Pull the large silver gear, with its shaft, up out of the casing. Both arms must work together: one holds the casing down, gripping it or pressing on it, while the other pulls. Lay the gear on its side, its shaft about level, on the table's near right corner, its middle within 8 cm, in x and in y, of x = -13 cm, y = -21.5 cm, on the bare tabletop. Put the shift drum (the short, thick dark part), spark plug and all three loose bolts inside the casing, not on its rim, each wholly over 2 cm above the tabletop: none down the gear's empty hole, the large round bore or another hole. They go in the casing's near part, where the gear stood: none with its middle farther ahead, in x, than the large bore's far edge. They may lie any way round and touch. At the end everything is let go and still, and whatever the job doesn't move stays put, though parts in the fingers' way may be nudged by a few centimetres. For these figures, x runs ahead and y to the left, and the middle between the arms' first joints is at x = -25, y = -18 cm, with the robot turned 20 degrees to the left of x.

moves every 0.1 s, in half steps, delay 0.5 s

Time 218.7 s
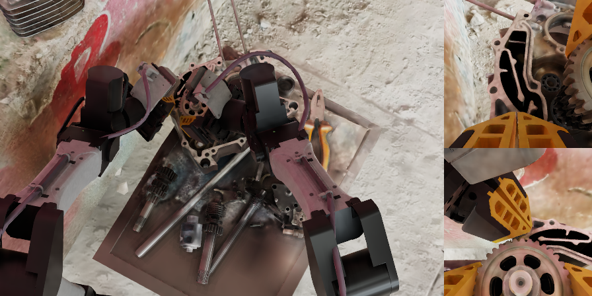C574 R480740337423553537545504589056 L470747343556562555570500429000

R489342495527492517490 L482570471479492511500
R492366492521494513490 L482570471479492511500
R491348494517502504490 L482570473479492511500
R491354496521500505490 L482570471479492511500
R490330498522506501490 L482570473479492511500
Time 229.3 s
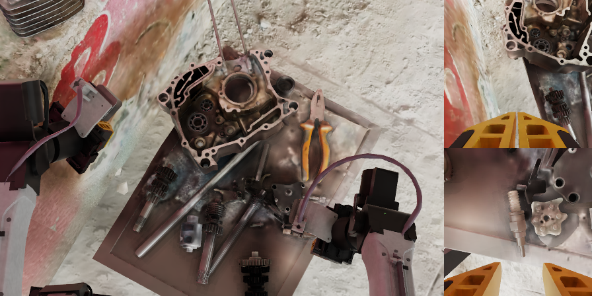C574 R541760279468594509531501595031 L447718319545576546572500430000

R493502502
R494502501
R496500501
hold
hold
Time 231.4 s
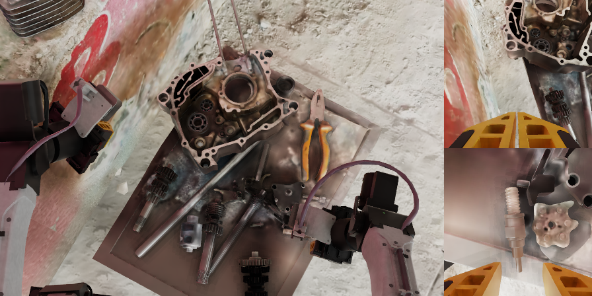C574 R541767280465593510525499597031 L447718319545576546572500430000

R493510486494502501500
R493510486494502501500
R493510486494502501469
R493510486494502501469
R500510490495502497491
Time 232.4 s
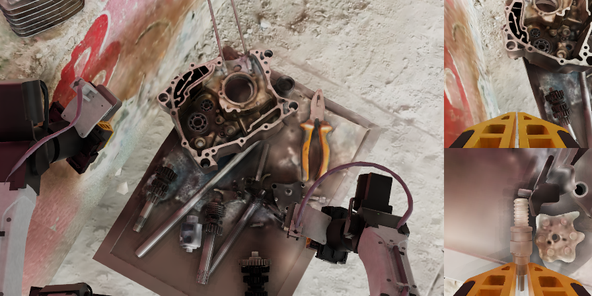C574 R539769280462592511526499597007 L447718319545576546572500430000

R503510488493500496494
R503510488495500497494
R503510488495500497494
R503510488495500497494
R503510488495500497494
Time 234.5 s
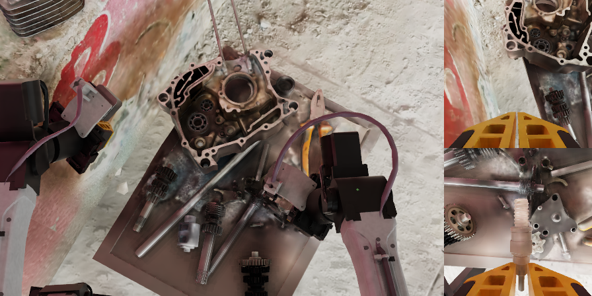C574 R527739289473596509550506586007 L447718319545576546572500430000

R444480569497540495494
R444480571497540495494
R442482570497540495494
R442482570497540497494
R443484566497538497494
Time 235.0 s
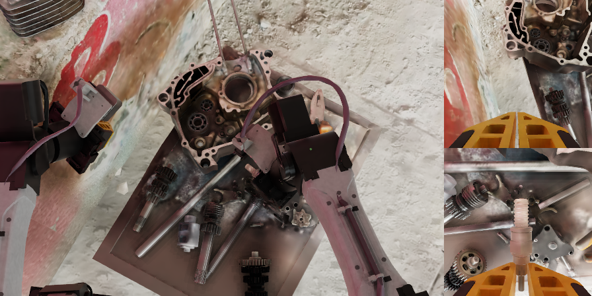C574 R515738300479598506569511571007 L447718319545576546572500430000

R445490567497538497494
R442498568497540497494
R453498559499536498494
R454510555496536499494
R456516553496538499494
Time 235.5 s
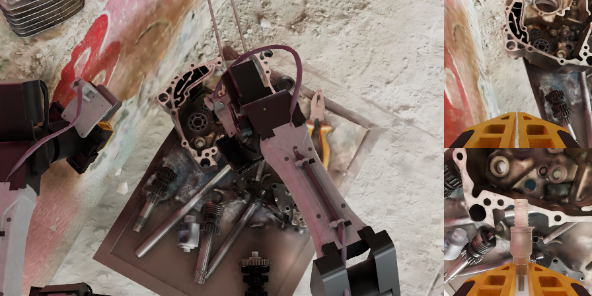C574 R501738313482598503583513555007 L447718319545576546572500430000

R467512543498530500494
R475520533498528500494
R478518530500526500494
R480514530500524500494
R481516528502520500494
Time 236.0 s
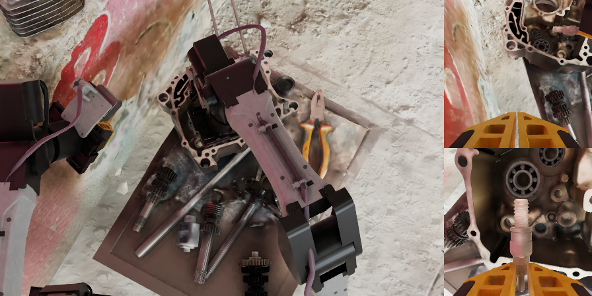C574 R490742324483599500592516536007 L447718319545576546572500430000

R484514525504516501494
R487508521506514501494
R489506518504512501494
R493504513502508500494
R495508511502506500494
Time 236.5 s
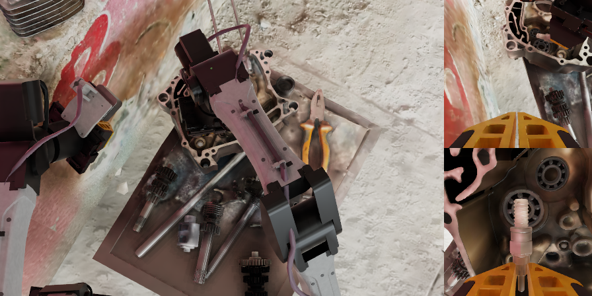C574 R486750328485599497597516520007 L447718319545576546572500430000

R493508511504506501494
R496508509502506500494
R497514503498508500494
R500512502
R500510502
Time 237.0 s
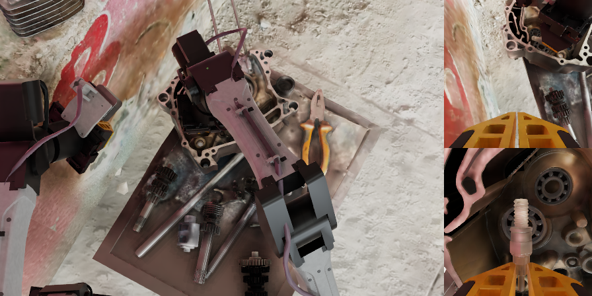C574 R484754330484599498598516513007 L447718319545576546572500430000

R500506500
R500504502
R500504502
hold
hold
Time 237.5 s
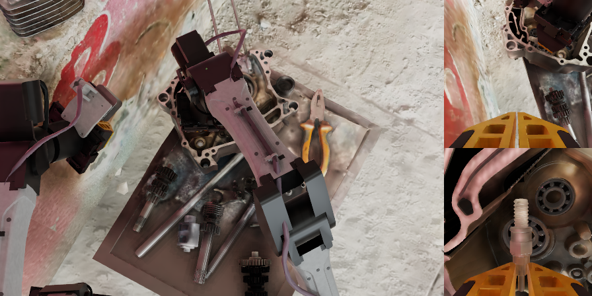C574 R483755331483599500598517511007 L447718319545576546572500430000

hold
R500502502500500500514
R500502502500500500510
R500502502500500500507
R498496501
R498492501
R498492501
R498464501510494502500
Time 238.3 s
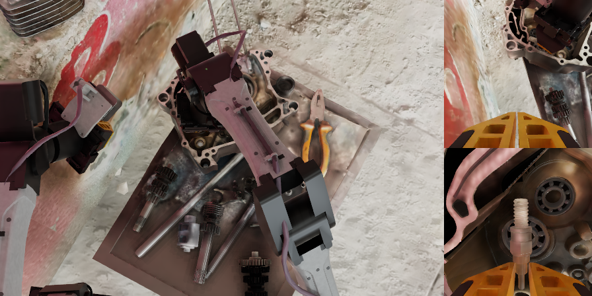C574 R483756331484599499598516509013 L447718319545576546572500430000

R497434503517488506500
R503402495525476508500
R510370486533466510500
R521376466530454505500
R530402452524446502500
R540450438514442493500
R546482429509440488500
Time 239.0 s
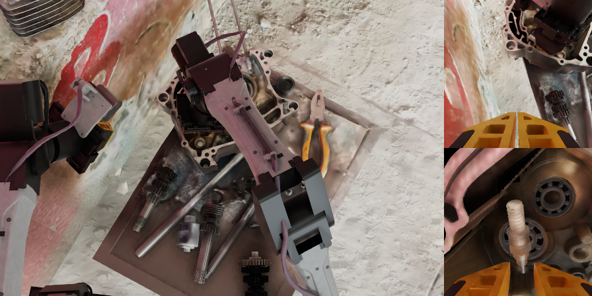C574 R484756331483599500598516511017 L447718319545576546572500430000

R549498424506440485500
R551500426508440485500
R552500430510440486505
R552502430510440484505
R554504431513440482500
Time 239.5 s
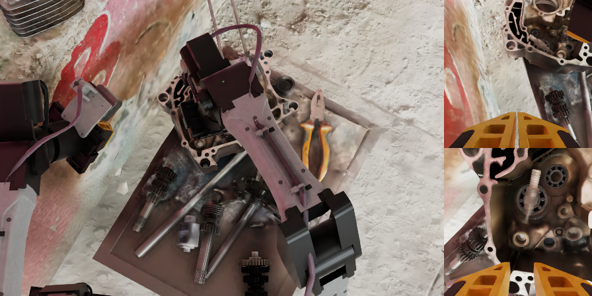C574 R487740324480598507591516537017 L447718319545576546572500430000

R554506431513440482500
R554508431514440483500
R553510433514440483500
R553514435515440481500
R554518439515440481500
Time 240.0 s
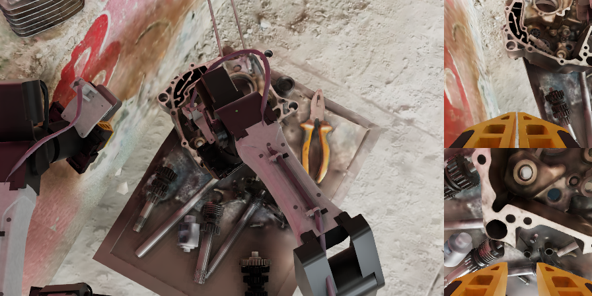C574 R496744308486599499575511565021 L447718319545576546572500430000

R550524446514442483505
R545526458514446485505
R537522468514456487500
R528522478511464490500
R522520487510470492500
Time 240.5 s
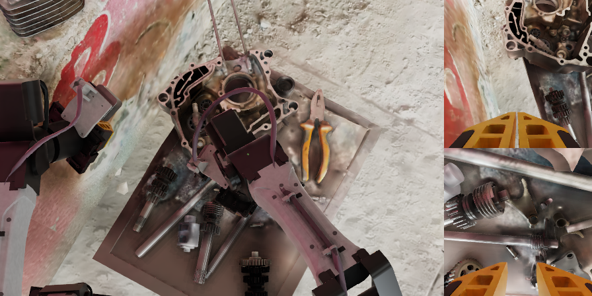C574 R505749294495600501549502587021 L447718319545576546572500430000

R518520492508474494500
R516516492506478493500
R516512494506480493500
R516512494506482493500
R514512491505482495500
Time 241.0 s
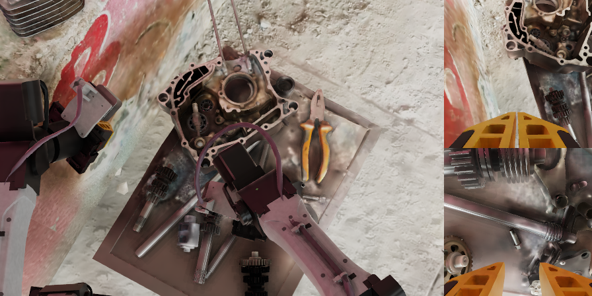C574 R511756287500600506524494597026 L447718319545576546572500430000

R514512491505484495500
R514508493505486495500
R512502495505490495500
R512496495505492495500
R510496494505494497500
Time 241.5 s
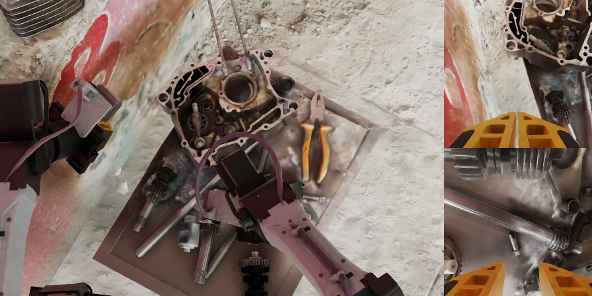C574 R512760286500600508514492599026 L447718319545576546572500430000

R511496497505494497500
R509494496505494497500
R509494498505496497500
R504496499
R504500499
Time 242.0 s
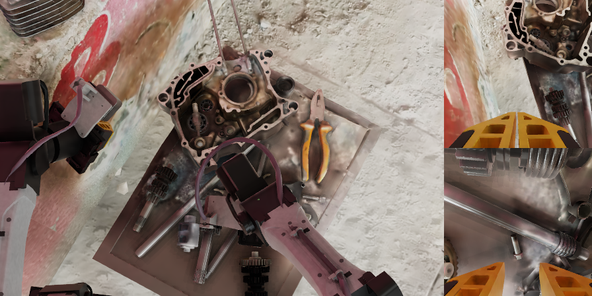C574 R512762286500600509510491599026 L447718319545576546572500430000

hold
hold
hold
hold
R504504493500510500500
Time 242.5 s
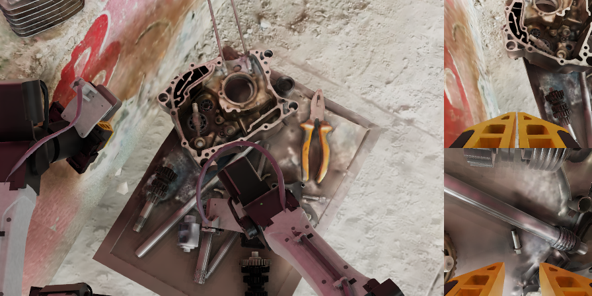C574 R513761285501599511508489599026 L447718319545576546572500430000

R508510485500520500500
R507518489500518502500
R502522499500516502500
R501528502500510500500
R503532503498508500500
R507534498495508497500
R507534496493508496500
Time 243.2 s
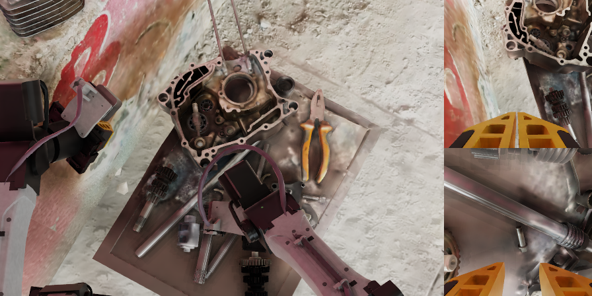C574 R514762284502599511510489599026 L447718319545576546572500430000

R507530498494508499500
R506530499494506499500
R507526498494506499500
R507526498495506497500
R507524498495506497500
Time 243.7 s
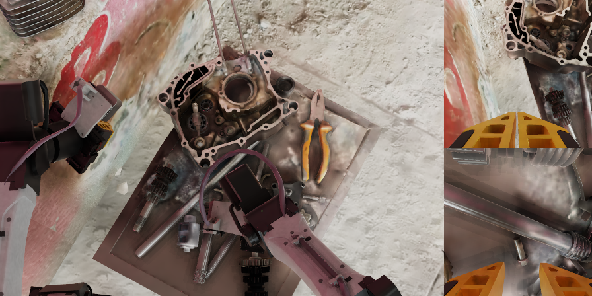C574 R514766285501599513513487598026 L447718319545576546572500430000

R507522498494506499500
R507518496494506499500
R507514496494506499500
R507514496495506497500
R507514496495506497474
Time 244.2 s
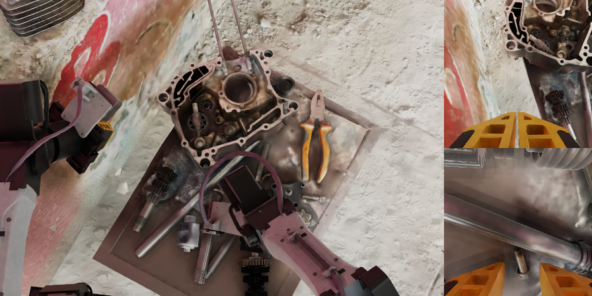C574 R514769285501599513513487598026 L447718319545576546572500430000

R507514496494506499474
R507514498494506499492
R505512495494504499492
R507512498494506499492
R507512498495506497492
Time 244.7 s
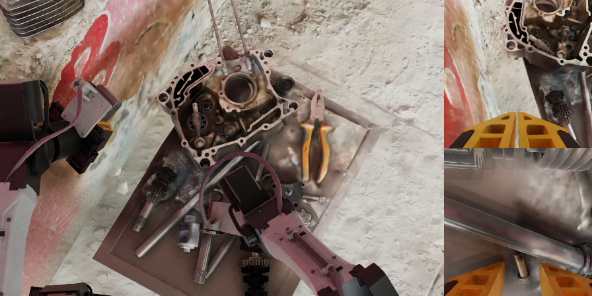C574 R514770285501599513513487598017 L447718319545576546572500430000

R507512498495504497492
R507512498495504497492
R505512497494504499492
R505512497494504499492
R505512497494504499492
R507512498495504497492
R507512498495504497492
R504484499497502497492
R504454501499500498492
R493418521504496499492
R474384557517494504492
R454372596525490508492
R449380607523486506492
R453406600517486504492
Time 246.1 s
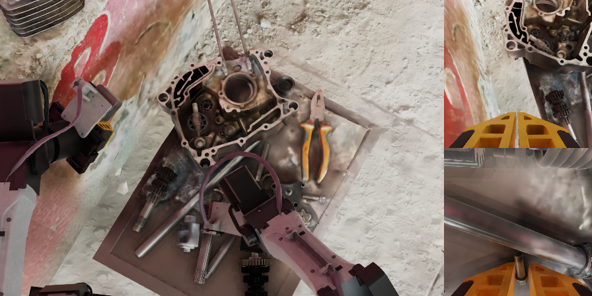C574 R514770285502599513513487598009 L447718319545576546572500430000

R461436591510488500492
R469448583509490498492
R481462561507492498492
R479460563508492500492
R477458570506494499492
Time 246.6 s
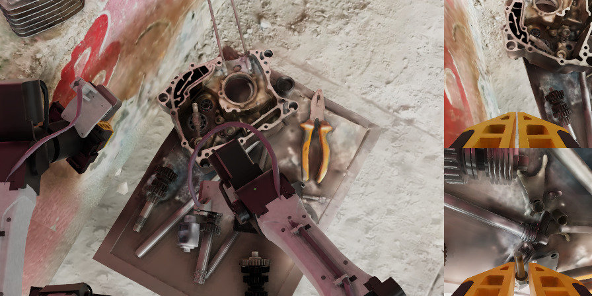C574 R509751294502599517509483598009 L447718319545576546572500430000

R469456585508492500492
R478464567508494500492
R480468565508494500492
R476466572508494500492
R470464587510492500492
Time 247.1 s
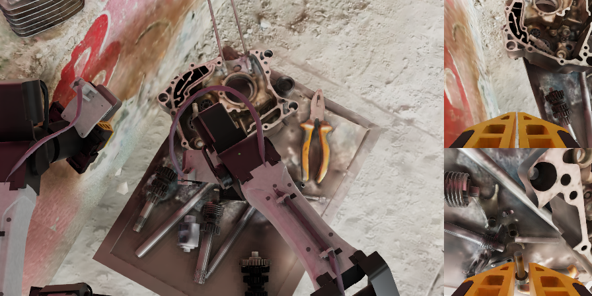C574 R502744307502598520503480598009 L447718319545576546572500430000

R481472563506494499492
R481484563506492499492
R476492572508492500492
R475498578508492500492
R481522569508492500492
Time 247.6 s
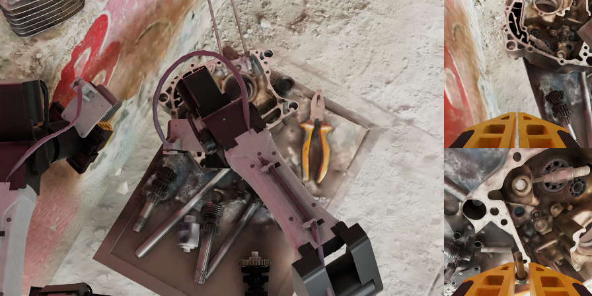C574 R496738320500597524500476597009 L447718319545576546572500430000

R484540564509492498492
R490532549506492499492
R495538536504494499492
R496532532508494500492
R500534525506496499492
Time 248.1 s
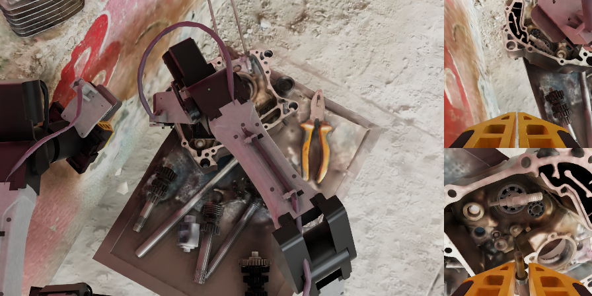C574 R490739333499596527496473596009 L447718319545576546572500430000

R508548508
R511548505
R511542505
R511536505499498498492
R509526506
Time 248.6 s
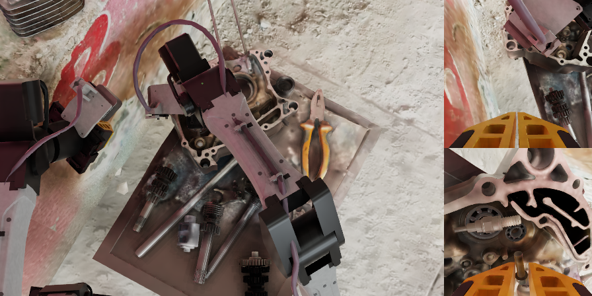C574 R486746341496594533493467594009 L447718319545576546572500430000

R511524505
R509524504
R511528505
R512530503
R511526505
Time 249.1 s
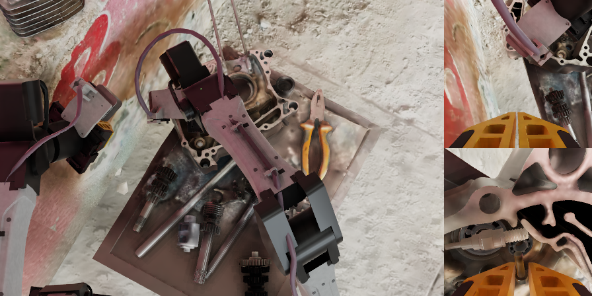C574 R486753341496594533491467594009 L447718319545576546572500430000

R511520505
R511514505
R509512504
R509512504
R509512504
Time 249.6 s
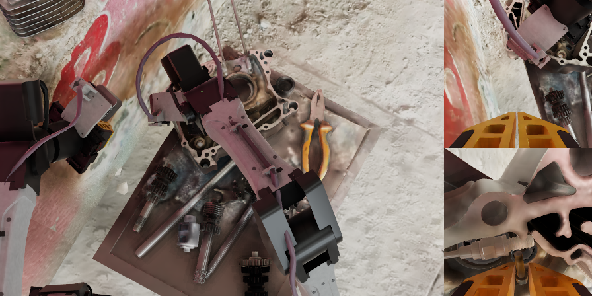C574 R486756341496594533491467594009 L447718319545576546572500430000

R509510504
R505508503
hold
hold
hold
hold
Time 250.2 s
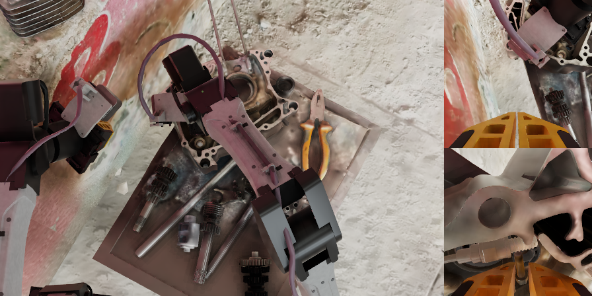C574 R487757342497595532491468594009 L447718319545576546572500430000

R498498500502498500514 L502496499495514505500
R498498500502498500510 L505492497489526510500
R501474496497508503507 L510490500492538517514
R501446496495516505500 L517490504498546518506
R504416499495528511500 L525498500499546520500
R505394512502536519500 L532504497499548520500
R508410510502534519500 L528506496500538516500
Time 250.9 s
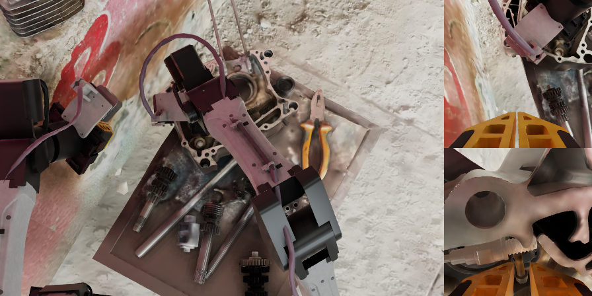C574 R487758342497595532490467594015 L447719318546579542570497429000

R518410500503538523500 L530510495502536519505
R527404490502540525500 L537514491499538520505
R524406487505534524500 L531512491498532516500
R532400485508534525500 L532516493500532516500
R543404475508534525500 L537518491500532518500
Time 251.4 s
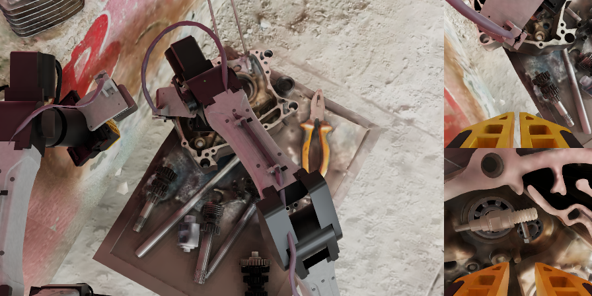C574 R490751339501597525500475597019 L451719317546586524552496415003

R547422468503532523500 L540518489500532518500
R557434462501532523500 L537520491500530518506
R560444457501532523500 L539522491500530518506
R560448455501532521500 L542524490500530518500
R560446457503532521500 L544526488500532518500
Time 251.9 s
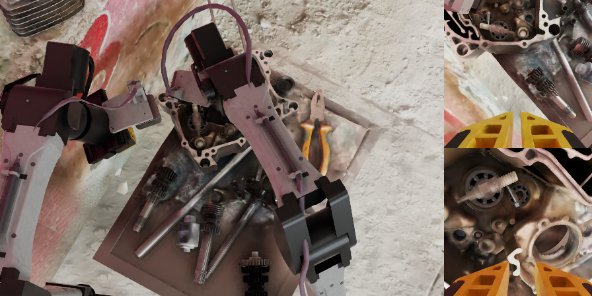C574 R497741338498597524522477595019 L458722315541590513534498406004

R561448459505530522500 L546528487502532519500
R561454459505528522500 L546528489502532519500
R561454459507528522500 L546528489502530519508
R561454459509528523500 L547528491504530519508
R559456461509528523500 L547528491504530519500
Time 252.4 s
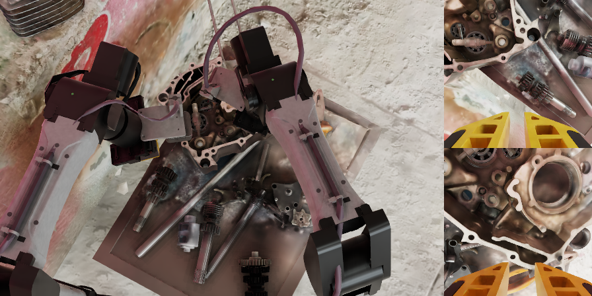C574 R512734331495597522542482589019 L468727313533594504515499401010

R559456461509528521500 L549528491506530518500
R559460461509528521500 L549528493506532518500
R557462460509526521500 L548528495508532518500
R557462460509528521500 L548530495508532518507
R557464458511528523500 L548532495510534519507
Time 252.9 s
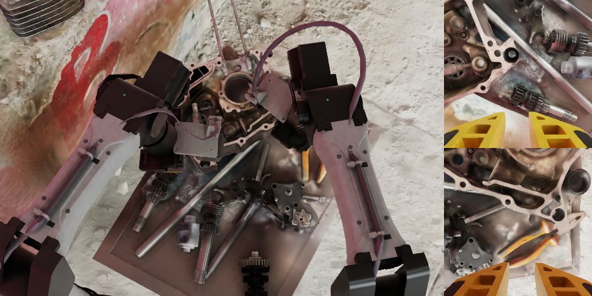C574 R528730323491597523560486579019 L478733309522597497496498400017

R548468462511526521500 L544530498510530517500
R546470462513528522500 L548536497512534517500
R546474464515532524500 L552540498512538519500
R536482472517538525500 L552550496513544522505
R521488482519540525500 L548554497515546524505
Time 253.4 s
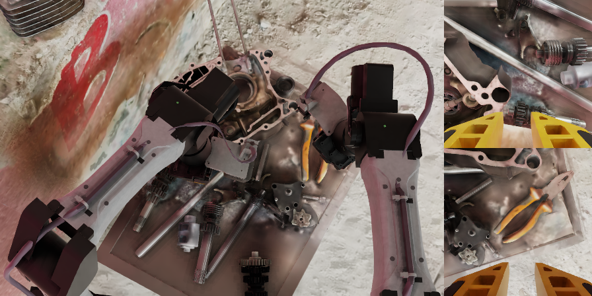C574 R544726316488595528575491565019 L488739306510599495477497403022

R498488489514528520500 L529536501512534517500
R490486491508516516500 L521532507513532515500
R488482497507508512500 L518532511515532514500
R490480498508504508500 L519536507513532514500
R490480498509504506500 L510538502511530515500
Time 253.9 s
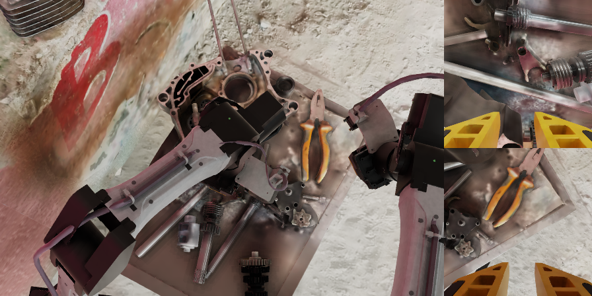C574 R557725309485592537589496546019 L499748304498600498456498410026

R490480500507504506500 L501534502509524514500
R492482498507502504500 L493534502507522514500
R496490501 L488536497504520515500
R498494500 L485538492503518515500
L487538493503518515500
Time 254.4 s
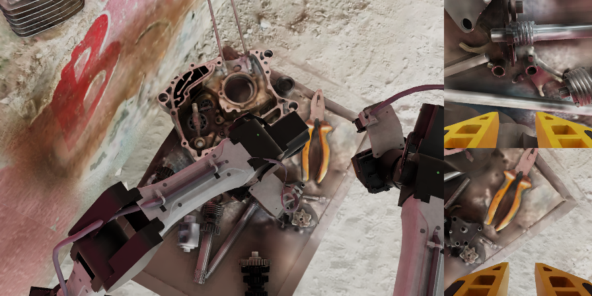C574 R557726308483590540592500538019 L504755304492599507440500420027

L487536493503518515500
L487532493501514513500
L488526491499512512500
L488522489500508510500
L488520489500508510500
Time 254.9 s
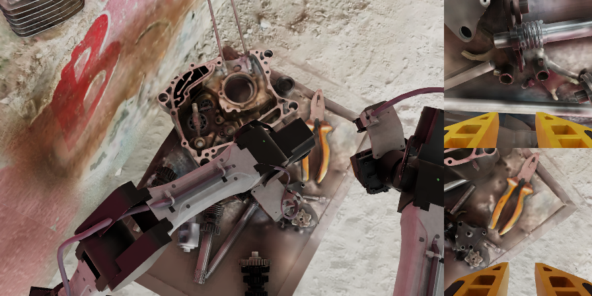C574 R556724308482588543593501537019 L505758306490599513433503426027

L488520489498506510500
L490518489498506510500
L492516492498506508500
L493510494499504504500
L495504497
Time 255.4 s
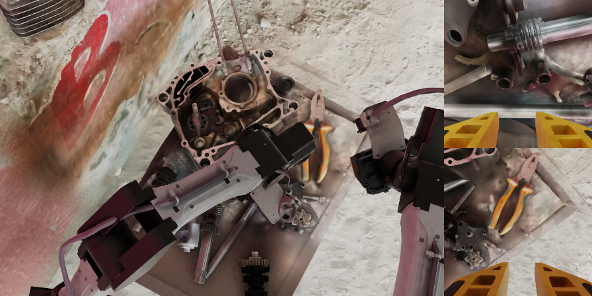C574 R556724308482588543593501537019 L505760306488598515430502429027

hold
hold
L503496503
L502496500
L502496500
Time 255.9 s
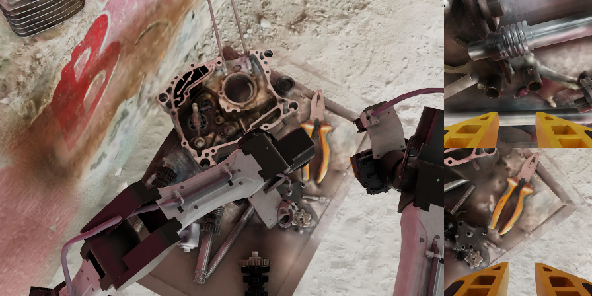C574 R556724308482588543593501537019 L504763305485598514428498431027

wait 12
L497504503505496497500
L493510504510494494500
L485516503512490495495
L481516504514488493495
L482514506512486493500
L480516505509488496500
L484510506507490498500
L486508505504492499500
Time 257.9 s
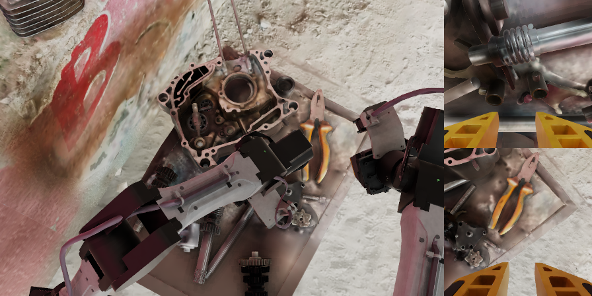C574 R556724308482588543593501537019 L504765305487598517428502431027

L493504496500494500500
L498504491
L501504486
L506502485
L509502482
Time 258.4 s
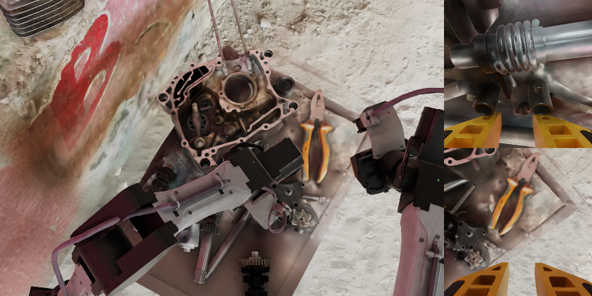C574 R556724308482588543593501537019 L502768306491597524431511428023

L511502482
L508502485
L505502489
L501494496
L498486501
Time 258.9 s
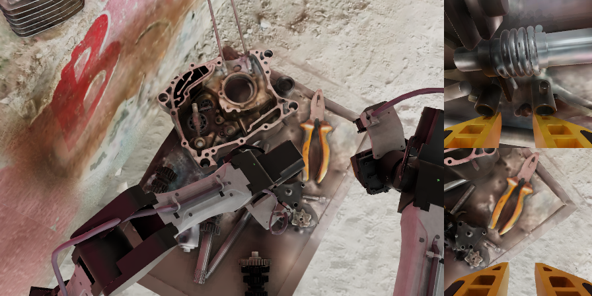C574 R556724308482588543593501537019 L503768306491596525432512427023

L494480507
L494474515
L496470517
L497468522
L502470519
